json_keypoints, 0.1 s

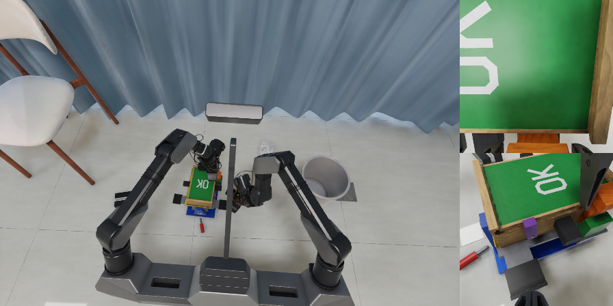R 236 -11 192, 20 46 -86, 92 -39 0, 0. L 366 59 174, -1 -20 -98, 100 -5 0, 51. Camera -122 -13 1284, 49 1 -87, 6 -100 2
{"right": {"points": [212.0, -66.6, 295.2, 226.9, -7.2, 191.5, 245.3, -15.1, 191.6]}, "left": {"points": [367.1, 83.0, 291.3, 401.7, 57.5, 173.7, 330.7, 60.9, 173.6]}}

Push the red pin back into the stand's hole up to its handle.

{"right": {"points": [212.2, -66.5, 295.4, 227.1, -7.1, 191.8, 245.5, -14.9, 191.9]}, "left": {"points": [367.6, 85.3, 304.7, 402.7, 59.2, 187.3, 330.7, 63.0, 187.0]}}
